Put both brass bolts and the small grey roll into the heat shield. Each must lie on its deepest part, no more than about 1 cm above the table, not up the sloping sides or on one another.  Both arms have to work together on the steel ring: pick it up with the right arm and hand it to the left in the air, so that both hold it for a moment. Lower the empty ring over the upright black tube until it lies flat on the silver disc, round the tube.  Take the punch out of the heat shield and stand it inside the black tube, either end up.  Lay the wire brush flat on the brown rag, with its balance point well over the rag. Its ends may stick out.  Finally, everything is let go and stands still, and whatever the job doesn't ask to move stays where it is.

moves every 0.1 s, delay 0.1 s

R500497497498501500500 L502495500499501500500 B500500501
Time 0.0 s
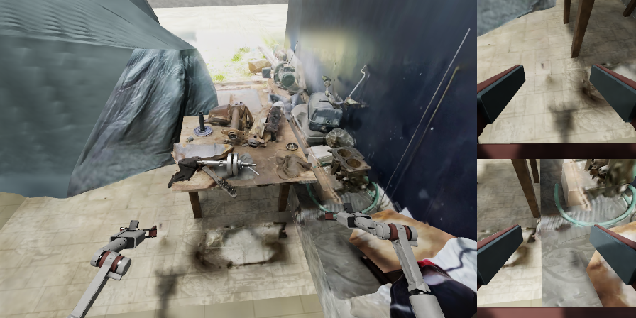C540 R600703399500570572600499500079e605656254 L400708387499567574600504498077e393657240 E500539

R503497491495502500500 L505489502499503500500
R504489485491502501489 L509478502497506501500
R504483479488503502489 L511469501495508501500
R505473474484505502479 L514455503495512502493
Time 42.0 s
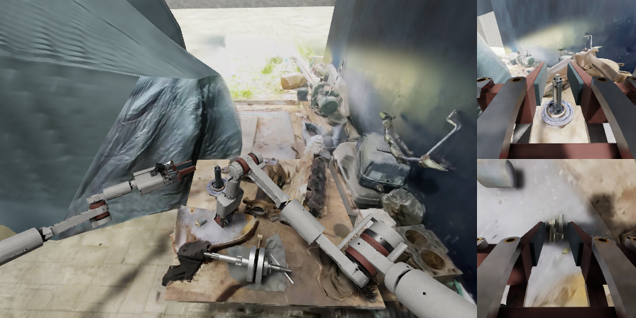C540 R481686374485597516573500568029e558623304 L452641406586503551551502414026e345619288 E500539

hold
R500496499
R501491498
R503481497
R504473496
R504470496
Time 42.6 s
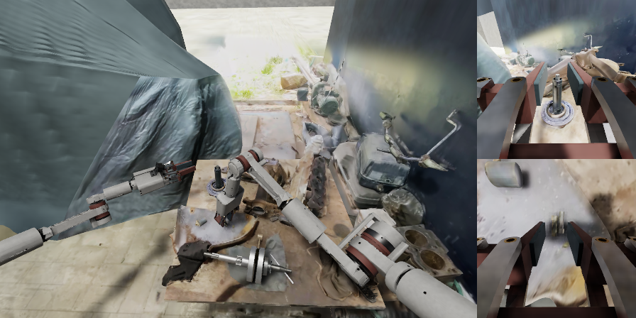C540 R482681372485598516573500569029e559623305 L452641406586503551551502414026e345619288 E500539

R504470497
R503478498
R501486499
R501493499
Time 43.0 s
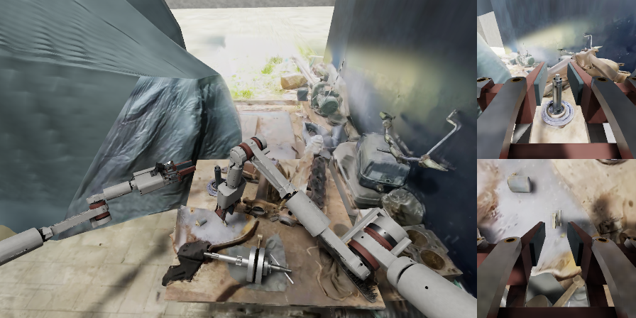C540 R483670371485597517573499569029e560621307 L452641406586503551551502414026e345619288 E500539

hold
hold
hold
hold
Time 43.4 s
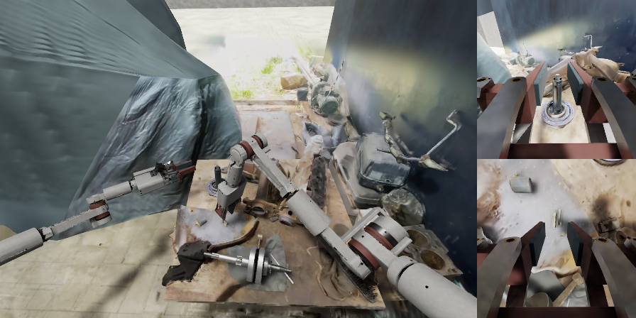C540 R483669371485597517573499569029e560621307 L452641406586503551551502414026e345619288 E500539

hold
hold
hold
hold
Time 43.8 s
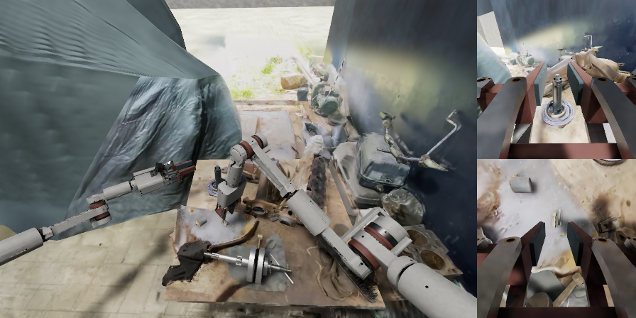C540 R483669371485597517573499569029e560621307 L452641406586503551551502414026e345619288 E500539

hold
hold
hold
hold
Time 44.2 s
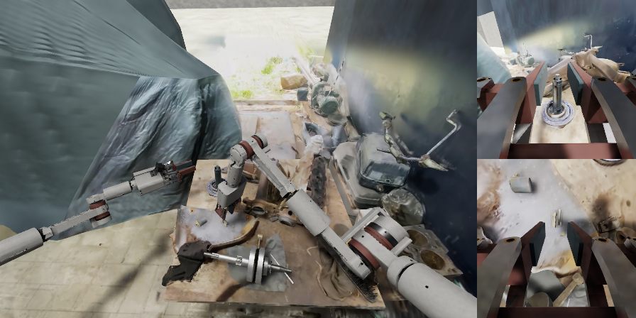C540 R483669371485597517573499569029e560621307 L452641406586503551551502414026e345619288 E500539

hold
hold
hold
hold
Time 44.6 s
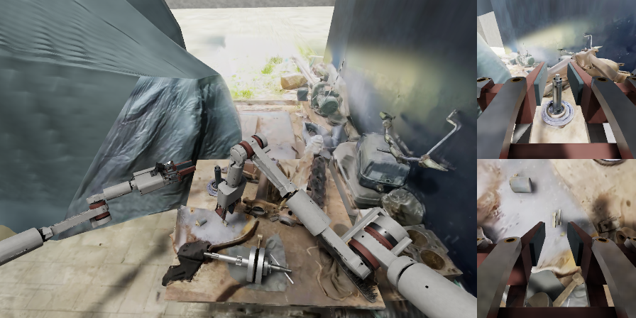C540 R483669371485597517573499569029e560621307 L452641406586503551551502414026e345619288 E500539

done
